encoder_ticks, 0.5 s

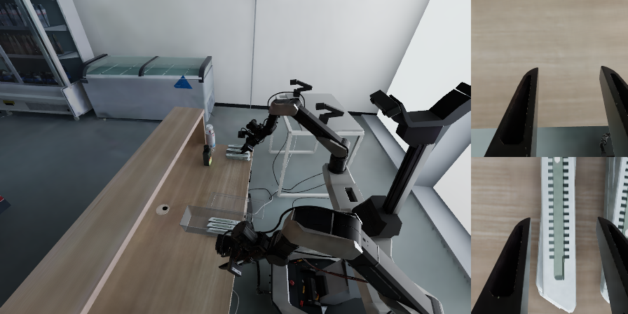R joints -25 144 -73 -27 18 -18, 492 -518 67, 65 1 -76, 1 -100 0, 35. L joints -18 133 -64 -31 12 -9, 500 204 136, 71 -4 -70, -6 -100 0, 33. Camera 422 538 864, 8 -78 -62, -99 -11 0
1765,3684,1213,1745,2254,1840,35,1840,3560,1318,1698,2183,1946,33

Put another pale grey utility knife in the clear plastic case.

1763,3738,1224,1690,2259,1842,0,1840,3560,1318,1698,2183,1946,34
